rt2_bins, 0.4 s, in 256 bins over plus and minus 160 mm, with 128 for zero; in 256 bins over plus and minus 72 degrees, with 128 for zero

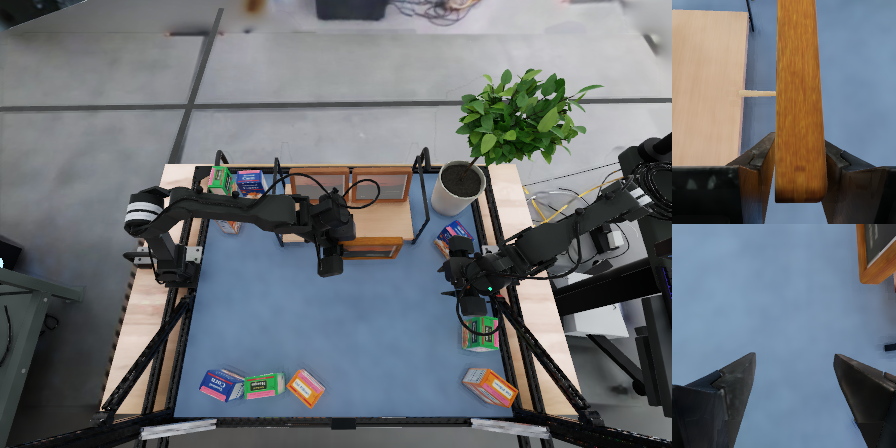R -58 -257 140, 0 49 -87, 100 2 1, 53. L 36 -9 143, 0 -56 -83, -100 -1 1, 21. Camera -252 15 920, 41 0 -91, 0 -100 0

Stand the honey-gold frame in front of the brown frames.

0 128 129 128 128 128 128 83 179 156 124 129 128 130 255
